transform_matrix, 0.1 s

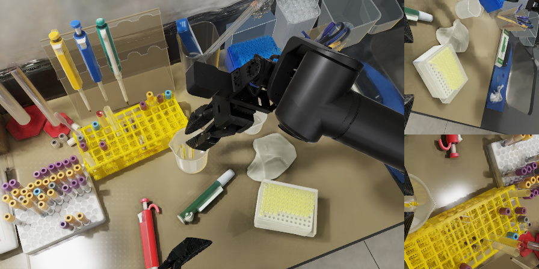R 469 -90 127, 17 55 -82, 96 -28 0, 21. L 211 -58 200, 33 -76 -56, -92 -40 0, 60. Camera 150 2 832, 40 -15 -90, -35 -94 0
right matrix: 0.230 0.959 0.166 0.469 0.785 -0.284 0.550 -0.090 0.575 0.004 -0.818 0.127; gripper: 0.021
left matrix: 0.224 -0.917 0.331 0.211 -0.512 -0.399 -0.761 -0.058 0.829 0.001 -0.559 0.200; gripper: 0.060

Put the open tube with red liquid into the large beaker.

right matrix: 0.230 0.959 0.167 0.480 0.784 -0.284 0.551 -0.072 0.576 0.004 -0.818 0.127
left matrix: 0.224 -0.917 0.330 0.211 -0.512 -0.399 -0.761 -0.058 0.829 0.001 -0.559 0.200
